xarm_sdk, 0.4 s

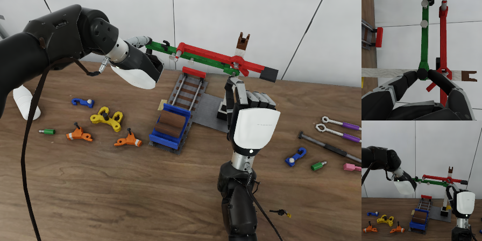R 550 -113 230, 95 26 -15, 16 -1 99, 14, tips -7 139 176, -5 174 171, -12 129 110, -34 125 105, -51 127 109. L 651 90 227, 98 -14 -14, -14 1 -99, 13, tips 50 141 167, 47 174 162, 41 132 105, 62 128 97, 78 128 96. Camera 170 -50 759, 46 6 -88, 12 -99 -1
right.set_servo_cartesian([549.9, -112.5, 229.5, 98.8, -2.7, 104.9])
right.set_gripper_position(121)
right.move_thumb(-7.0, 139.3, 175.5)
right.move_index(-4.7, 173.8, 170.9)
right.move_middle(-12.2, 129.0, 110.3)
right.move_ring(-34.1, 125.1, 105.0)
right.move_little(-50.8, 126.9, 108.9)
left.set_servo_cartesian([650.7, 90.3, 226.8, -97.8, -0.7, -98.2])
left.set_gripper_position(106)
left.move_thumb(50.3, 141.1, 167.3)
left.move_index(46.6, 174.4, 161.8)
left.move_middle(40.7, 131.8, 105.3)
left.move_ring(62.2, 128.3, 97.1)
left.move_little(77.8, 127.9, 95.8)

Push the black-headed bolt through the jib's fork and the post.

right.set_servo_cartesian([550.2, -114.5, 227.7, 98.9, -2.8, 105.1])
right.set_gripper_position(0)
right.move_thumb(-7.2, 138.7, 175.7)
right.move_index(-4.7, 173.6, 170.8)
left.set_servo_cartesian([650.0, 88.5, 222.7, -97.8, -0.8, -98.2])
left.set_gripper_position(0)
left.move_index(46.6, 174.3, 161.8)
